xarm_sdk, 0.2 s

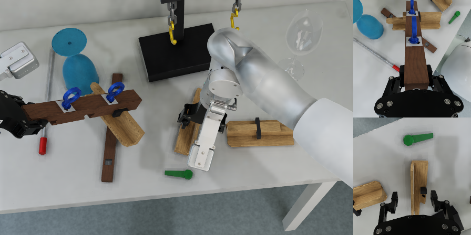R 546 -20 97, 6 17 -98, 24 96 18, 56. L 506 286 257, 34 -46 -82, -82 -57 -2, 34. Camera 93 53 1040, 45 -2 -89, -5 -100 0
right.set_servo_cartesian([546.4, -20.1, 96.6, 169.9, 1.1, 165.8])
right.set_gripper_position(710)
left.set_servo_cartesian([506.2, 286.3, 257.2, -178.9, -35.0, -56.0])
left.set_gripper_position(427)

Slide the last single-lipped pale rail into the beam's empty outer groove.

right.set_servo_cartesian([544.9, -13.9, 105.7, 171.3, 1.4, 166.2])
right.set_gripper_position(717)
left.set_servo_cartesian([497.5, 302.8, 257.4, -178.9, -35.1, -56.0])
left.set_gripper_position(0)
